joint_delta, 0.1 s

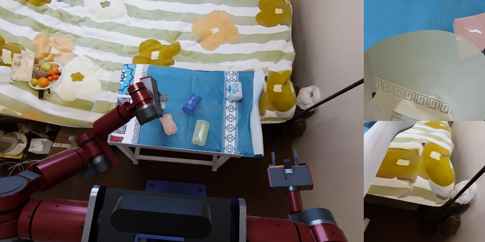R joints 53 -91 79 115 -49 -14 -155, 293 -441 126, 93 -1 -36, 11 -95 31, 78. L joints -125 -113 141 -81 -9 105 16, 467 94 153, 24 -16 -96, -94 -28 -19, 59. Camera 69 -25 1154, 31 1 -95, 8 -100 1

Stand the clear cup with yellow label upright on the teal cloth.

L563515489399510449486497
